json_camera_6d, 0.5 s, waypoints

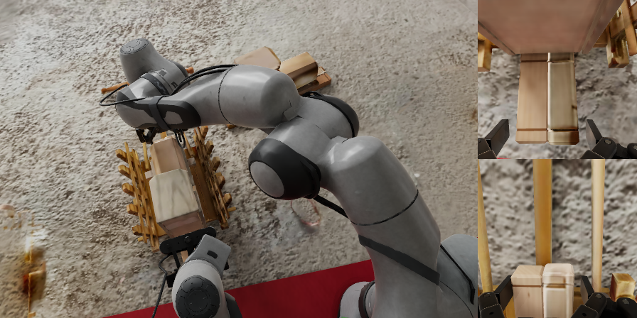R -221 -49 1071, 6 60 80, 95 -28 14, 79. L -104 268 877, -11 14 98, 95 -26 15, 88. Camera 972, 0 -46 -89
{"right": {"position": [-0.221, -0.049, 1.071], "rotation": [-0.307, -0.750, 0.585, 0.950, -0.278, 0.142], "gripper": 0.079}, "left": {"position": [-0.104, 0.268, 0.877], "rotation": [-0.278, -0.955, 0.106, 0.954, -0.262, 0.145], "gripper": 0.088}}

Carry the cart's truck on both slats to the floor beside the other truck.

{"right": {"position": [-0.223, -0.049, 1.071], "rotation": [-0.297, -0.752, 0.588, 0.954, -0.267, 0.140], "gripper": 0.039}, "left": {"position": [-0.104, 0.268, 0.877], "rotation": [-0.277, -0.955, 0.107, 0.954, -0.261, 0.146], "gripper": 0.048}}
